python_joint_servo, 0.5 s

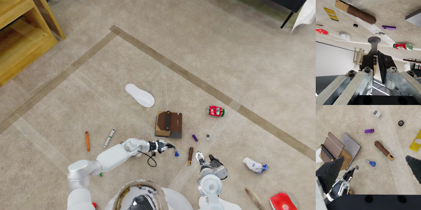R joints -95 70 42 136 96 -18 65, 321 -312 283, 56 -9 -82, -75 -48 -46, 95. L joints 20 -70 54 -60 133 3 -29, 433 -160 131, 12 -89 -44, 95 23 -22, 9. Camera 80 -30 1531, 43 -2 -90, -1 -100 2
right.servo_j([-1.651, 1.223, 0.733, 2.377, 1.672, -0.318, 1.142])
right.gripper.move(0.095)
left.servo_j([0.341, -1.216, 0.940, -1.052, 2.315, 0.045, -0.513])
left.gripper.move(0.009)

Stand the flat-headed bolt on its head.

left.servo_j([0.265, -1.248, 1.032, -0.976, 2.459, 0.119, -0.659])
left.gripper.move(0.000)
